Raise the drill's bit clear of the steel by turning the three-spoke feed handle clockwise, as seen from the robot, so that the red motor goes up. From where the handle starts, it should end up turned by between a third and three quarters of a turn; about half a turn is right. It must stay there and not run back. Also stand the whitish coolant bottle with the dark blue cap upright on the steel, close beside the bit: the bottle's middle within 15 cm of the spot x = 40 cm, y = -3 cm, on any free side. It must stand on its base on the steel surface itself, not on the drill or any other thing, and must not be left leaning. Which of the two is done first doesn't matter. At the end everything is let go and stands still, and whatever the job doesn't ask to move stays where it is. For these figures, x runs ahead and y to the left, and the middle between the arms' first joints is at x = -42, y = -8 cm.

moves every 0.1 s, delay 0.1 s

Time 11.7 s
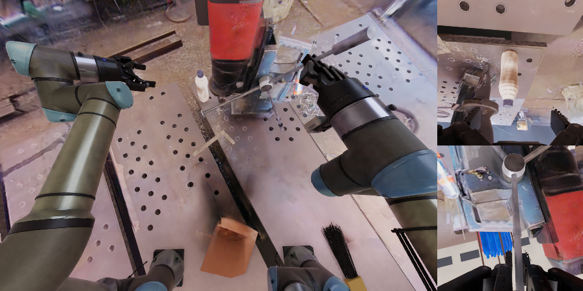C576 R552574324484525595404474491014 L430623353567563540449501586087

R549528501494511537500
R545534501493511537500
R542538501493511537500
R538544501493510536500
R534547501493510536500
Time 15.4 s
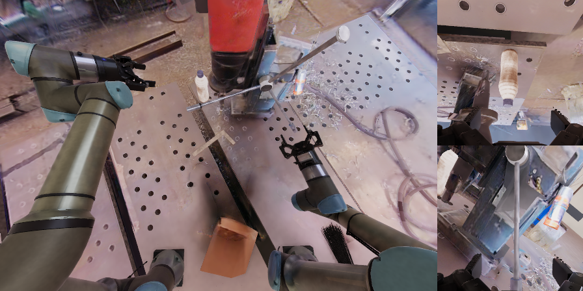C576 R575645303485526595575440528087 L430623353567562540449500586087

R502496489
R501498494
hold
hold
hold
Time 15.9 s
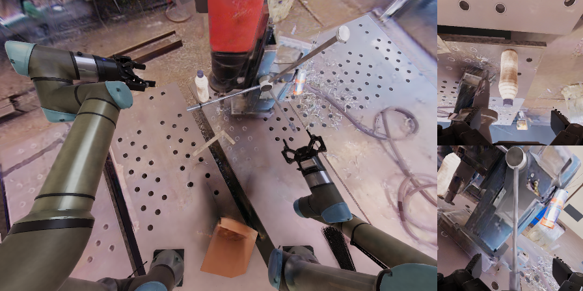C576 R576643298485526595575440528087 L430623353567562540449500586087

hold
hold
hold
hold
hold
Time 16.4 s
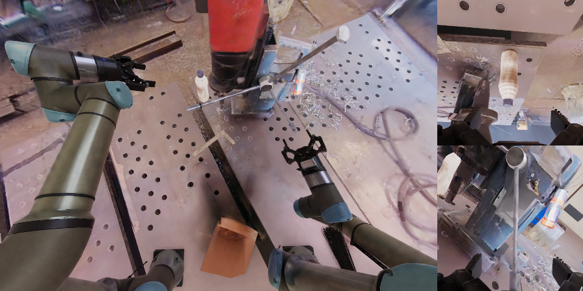C576 R576643298485526595575440528087 L430623353567562540449500586087

hold
hold
hold
hold
hold
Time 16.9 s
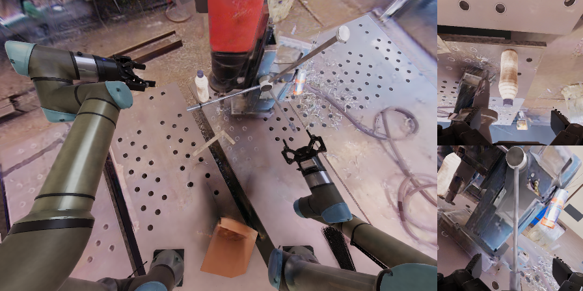C576 R576643298485526595575440528087 L430623353567562540449500586087

done
